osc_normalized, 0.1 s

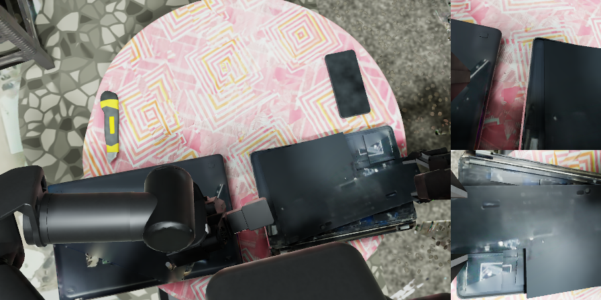R 206 -368 104, 12 36 -92, 99 5 15, 62. L 223 45 102, 31 -22 -93, -95 -16 -27, 0. Camera 148 45 1139, 18 -4 -98, -19 -98 0

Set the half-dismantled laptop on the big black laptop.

[0.003, -0.088, 0.001, 0.010, -0.015, 0.031, -0.07, 0.001, -0.099, -0.003, 0.014, 0.013, 0.004, 1.00]
